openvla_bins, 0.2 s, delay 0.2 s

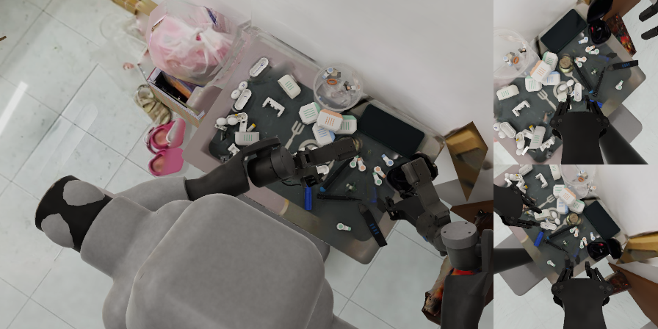R 341 76 1133, -17 -28 94, 92 -39 5, 28. L 169 6 1193, 47 0 88, 28 95 -15, 35. Camera 1268, 0 -15 -99

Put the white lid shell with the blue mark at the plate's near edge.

128 128 128 128 128 128 98 131 130 138 128 126 129 122
